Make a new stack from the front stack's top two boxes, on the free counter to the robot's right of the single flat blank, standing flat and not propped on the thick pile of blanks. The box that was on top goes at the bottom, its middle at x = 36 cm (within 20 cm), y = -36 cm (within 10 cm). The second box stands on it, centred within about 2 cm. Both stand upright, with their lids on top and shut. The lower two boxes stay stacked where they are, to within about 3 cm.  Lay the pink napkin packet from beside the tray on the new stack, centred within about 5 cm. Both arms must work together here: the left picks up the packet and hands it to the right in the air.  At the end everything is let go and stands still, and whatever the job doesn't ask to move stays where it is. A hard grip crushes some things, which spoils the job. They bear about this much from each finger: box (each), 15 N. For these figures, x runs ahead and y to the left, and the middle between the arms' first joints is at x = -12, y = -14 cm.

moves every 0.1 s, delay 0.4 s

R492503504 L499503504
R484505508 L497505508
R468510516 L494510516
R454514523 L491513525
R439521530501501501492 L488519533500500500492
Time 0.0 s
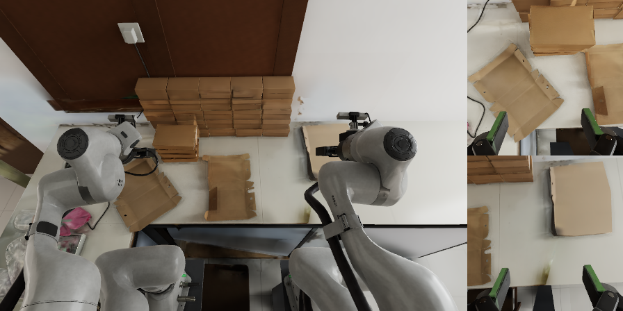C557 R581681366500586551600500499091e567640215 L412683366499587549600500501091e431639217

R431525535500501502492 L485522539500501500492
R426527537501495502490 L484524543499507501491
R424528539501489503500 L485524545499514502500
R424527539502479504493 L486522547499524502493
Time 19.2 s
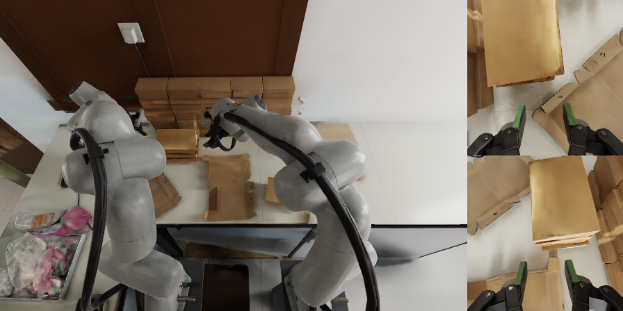C557 R461730416433574505504497600052e545627317 L390730418540592503496505400051e427628323

R498507503 L501505502
R496514506500498500500 L502511504500498500500
R491527513500496500500 L503522507500496501500
R487538520500495500500 L503532511500495501500
R484545525501494500500 L503539513501494502500
R482549528502493500500 L503543515501494502500
R481543526502495501500 L505537512501495503500
R479535523503496501500 L507530510501496503500
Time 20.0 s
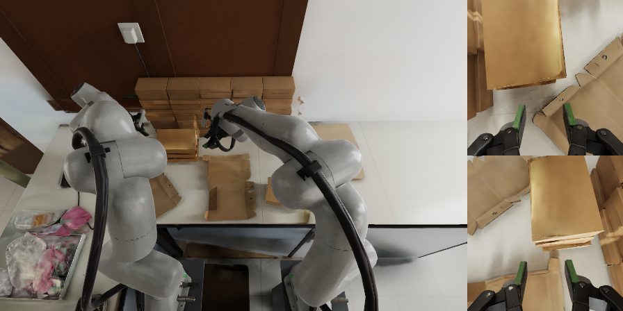C557 R459734417433574502503499600052e543630320 L392733419541591503498504400051e428629326

R479523517503497501500 L508520507501497503500
R479514513503497501500 L508512505502498502500
R483507510503498501500 L506506503502498502500
R486503507503498500500 L505504502502498502500
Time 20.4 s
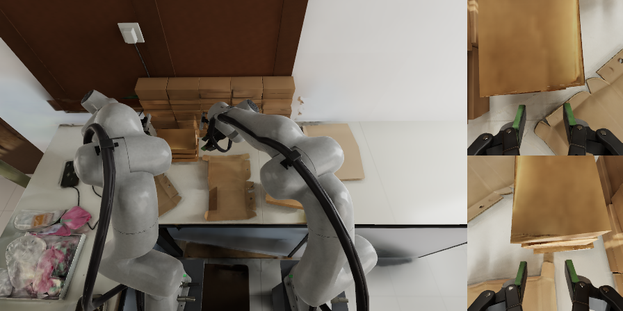C557 R455748423434575499499500600052e538639329 L394745423541591504501504400051e429633330

R491502504503499500500 L502503501501497502500
R494502502 L501502500501497503500
R496502501 L500502500501497503500
R497503501 L499502500501497503500
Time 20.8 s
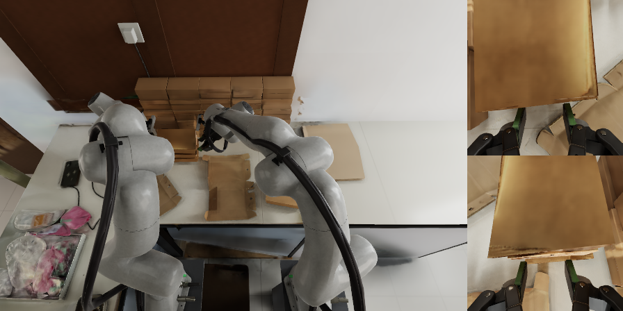C557 R450751425433574499498500600052e536644332 L397747424541591504501504400051e430634332

R497503501 L499502500501497503500
R497503501 L499502500501497503500
R498502501 L501501499501497502500
R500501502 L502500498
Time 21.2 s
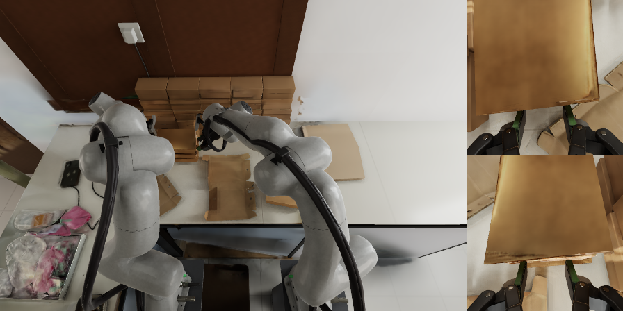C557 R449751426433574499497499600052e535645333 L397747424541591504500504400051e430634332

R501501502 L502498498
R502500502 L501496498
L500496498
L500497499
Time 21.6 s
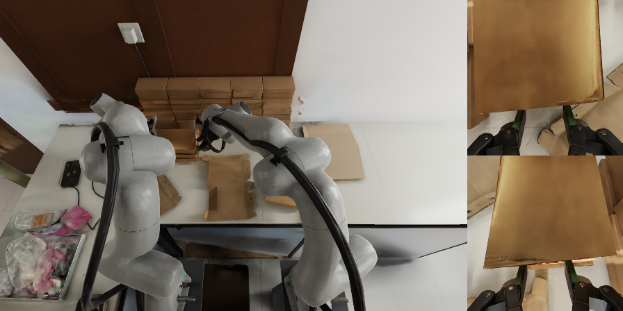C557 R448752425433574499497498600052e535645333 L397749425539592505503505400051e430634331

hold
hold
hold
hold
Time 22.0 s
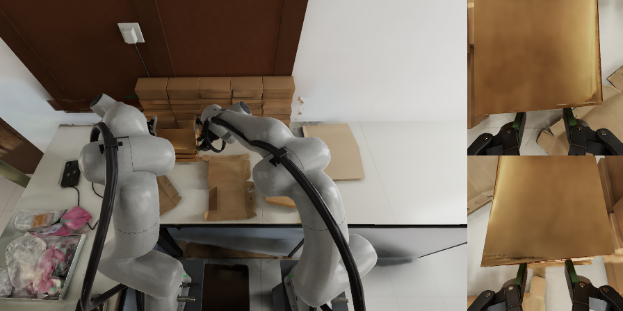C557 R449752426434575500497497600052e535645333 L397748424539592506504505400051e430633331

hold
hold
hold
hold
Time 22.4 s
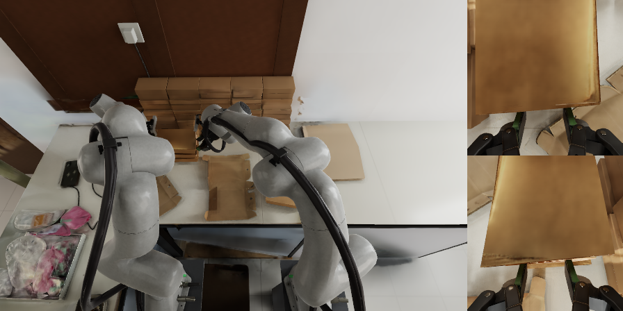C557 R448752426433574500497497600052e535645333 L398747424539592506504505400051e430633330

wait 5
R498500499 L500501500
R496500499 L502501500
R494500499 L504501500
R493500500 L506501500
R491500501 L508501500
R490500502 L509501500
R487500502 L513500500
R484500501 L516500499
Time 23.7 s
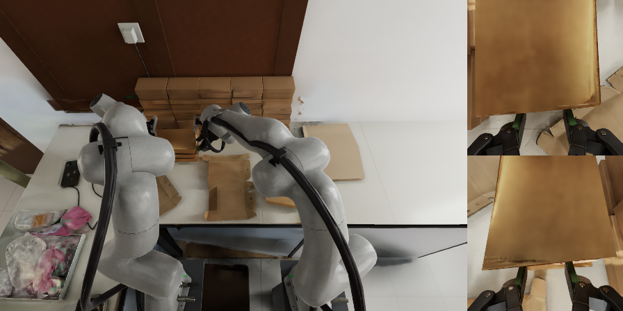C557 R447752425433574500497497600052e534645332 L398748424539592506503505400051e430633330

R485500500 L516500498
R485500499 L517500497
R485500499 L517499497
R486500499 L517499497
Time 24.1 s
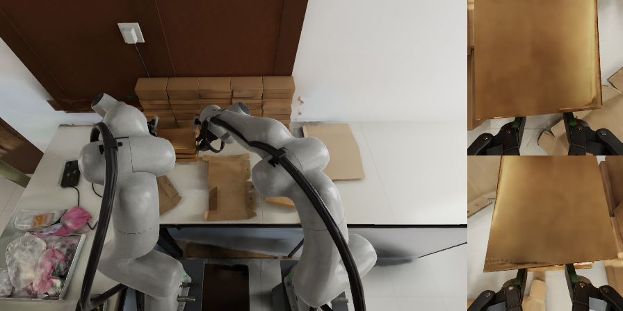C557 R447752426433574500497497600052e534646333 L398748425538592506503506400051e431633330

R486500499 L517499497
R486500498 L517499497
R486500498 L517499497
R486500498 L517499497
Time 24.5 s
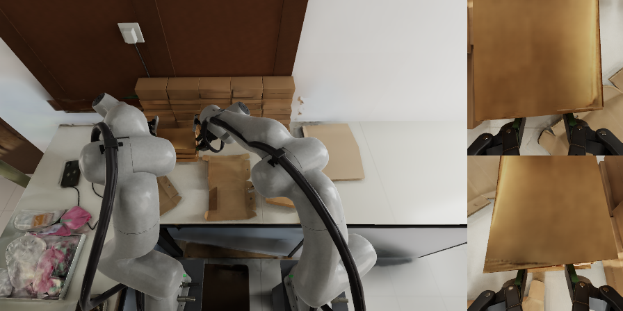C557 R447752426433574501497496600052e534646332 L398748425537593507504506400051e431633330

R486495497 L517495496
R486491496 L517491495
R487483494 L518484492
R488475491 L519477490499501497500
R495467484 L526470483500501497500
R503461476 L534465476500501496500
R517466465 L548471466500501495500
R528472456497500500500 L559478458499501495500
R539479447497501500500 L570487451499502494500
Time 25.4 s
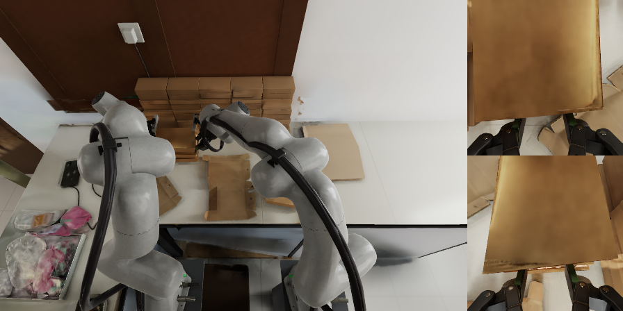C557 R446749427433574501497495600052e534644331 L397745425535593506504505400051e431631327

R546483442 L577491446499503494500
R550484439498502501500 L581493444500504494500
R551484438 L582493443500505494500
R552484439500503502500 L582493444500505494500
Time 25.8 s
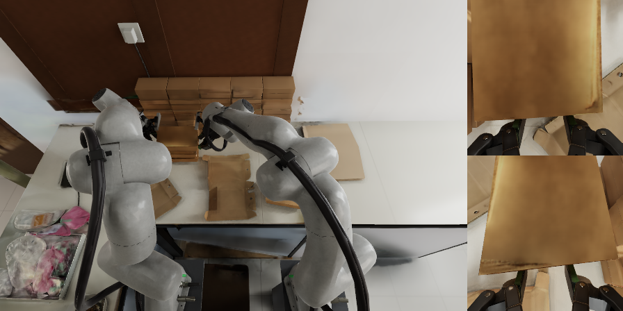C557 R454744421434575502498496600052e539636325 L406739419534594507504505400051e431624318

R552484441500503502500 L582493446500505493500
R553485444501503502500 L584494449500506494500
R554486447501503502500 L585496451499506494500
R555487451501503502500 L585498455499505495500
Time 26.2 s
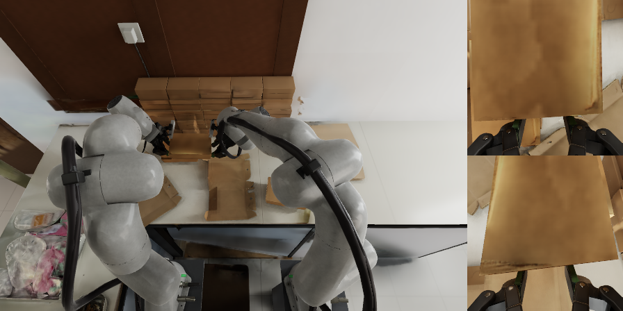C557 R470743409434575502500498600052e546628317 L421739409534594505502505400051e430619306

R554487455501502502500 L585499458499505495500
R553487459501502502500 L583501462499505496500
R552487462501502503500 L582502464499505496500
R552487464500502504500 L583503466498505496500
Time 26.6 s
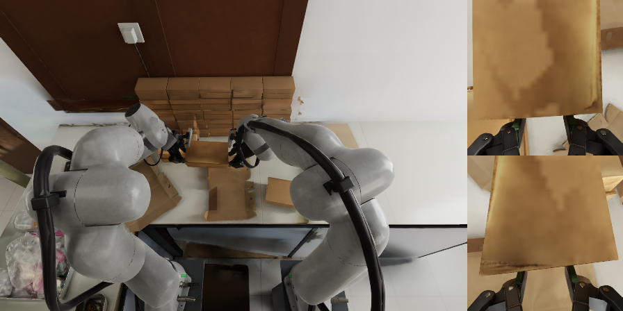C557 R493744396435576505506498600052e555619305 L444739398536593504497506400051e427615296

R554488465500501504500 L584504466498504496500
R554488466500501504500 L584504467497504496500
R553488467500500503500 L583506468497504496500
R552489468500500503500 L582508469497504496500
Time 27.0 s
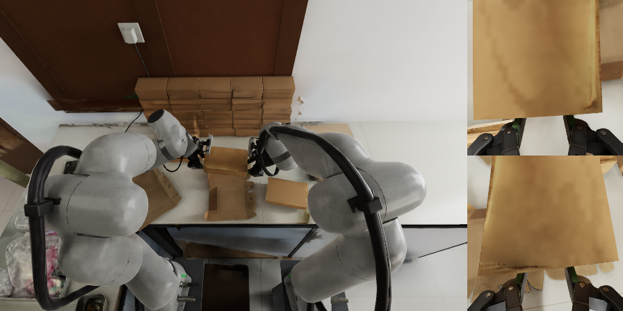C557 R513746387436576509511497599052e563616296 L465741392536593503491507401051e428614292

R552489468501501503500 L582510470497504497500
R552490469501501503500 L582511472497504498500
R552490470501501503500 L582511474497503498500
R553490471501500503500 L583511475497502498500
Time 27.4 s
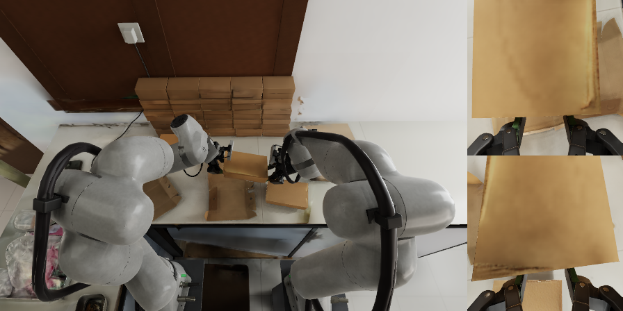C557 R532748381436576512515497599052e568614291 L484741386537593502488507401051e432614292

R554490473500499503500 L583512474497501498500
R549492475500498503500 L578513475497501498500
R544495478500498503500 L573514477497500498500
R533503483500497503500 L562521481497500498500
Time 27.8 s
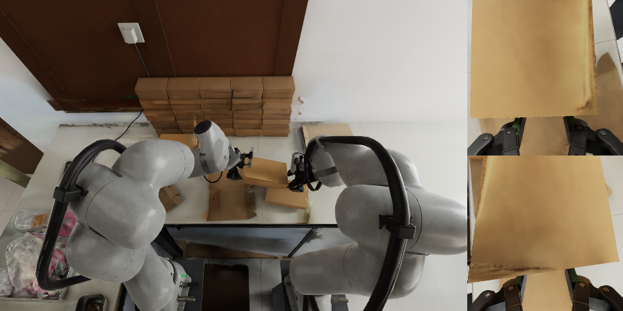C557 R555750372437576514519497598052e573614285 L508743379538593501483507402051e440616294

R524512487500496503500 L553528484497499498500
R511519492499496503500 L540532487497499498500
R504524495498495503500 L531534491
R496523498498496504500 L523529496
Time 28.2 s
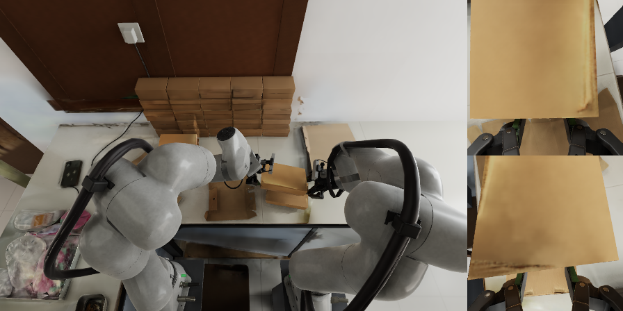C557 R573751366437576517521496598052e577614285 L526746374538593500482507402051e448618297

R492520500498497504500 L520524499
R490514501498497504500 L518516501
R488509502499498504500 L517511501
R487503503499498504500 L515505502500500497500
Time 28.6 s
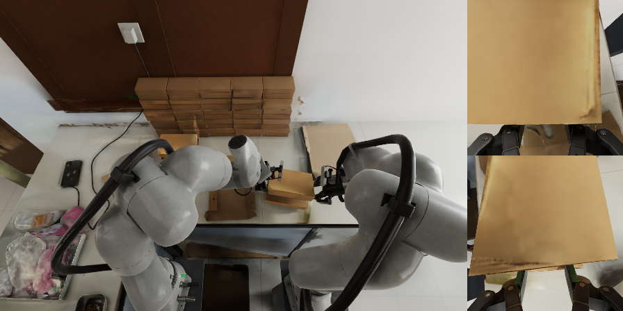C557 R579758363437576516520495598052e578615291 L532756371537593498483505402051e456622300

R486499503499498504500 L514502502500500497500
R486496503499497504500 L514500502500500497500
R486495503500497504500 L514499501499500497500
R485495502500497504500 L513499501499500497500
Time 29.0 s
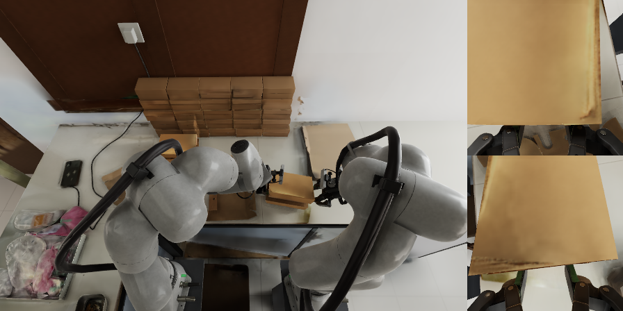C557 R580764363437576516520496598052e578616298 L533761370537593498483505402051e459624302

R485495501500498503500 L513499500499500497500
R485495501500498503500 L513499500499500497500
R485496501499498503500 L513499500499501497500
R486496500499498503500 L514499499499501497500
